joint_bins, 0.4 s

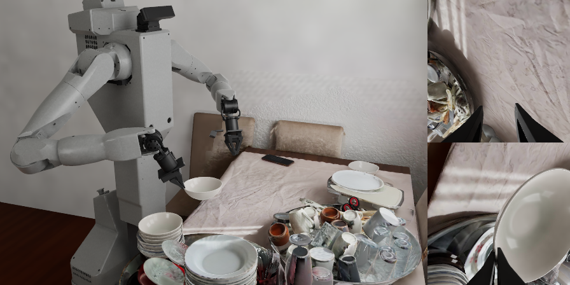R joints 8 -53 10 127 37 8 69, 429 -238 226, 33 34 -88, 66 58 48, 2. L joints 2 62 -29 -131 -39 5 60, 406 173 220, 36 -35 -87, -60 62 -50, 33. Camera 1336 -1410 935, -52 78 -34, 84 55 0

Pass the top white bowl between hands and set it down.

97 145 161 118 133 147 140 0 128 128 128 128 128 128 128 94
